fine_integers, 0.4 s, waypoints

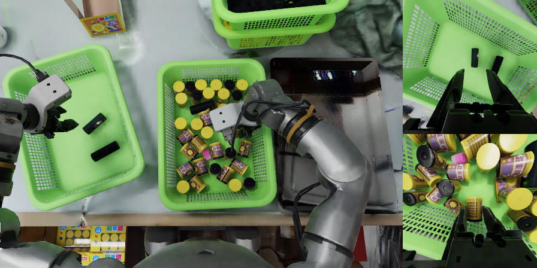R 296 -93 45, -18 13 -97, 95 27 -14, 28. L 305 299 117, 24 -24 -94, -70 -72 1, 39. Camera 145 9 708, 21 -1 -98, 0 -100 1
29571,-9294,4453,-17789,-23105,28,2824,30527,29909,11658,27460,-11162,4763,3895

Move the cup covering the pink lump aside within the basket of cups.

29516,-9331,3086,-17779,-23094,67,4458,30523,29903,11660,27444,-11181,4759,3866
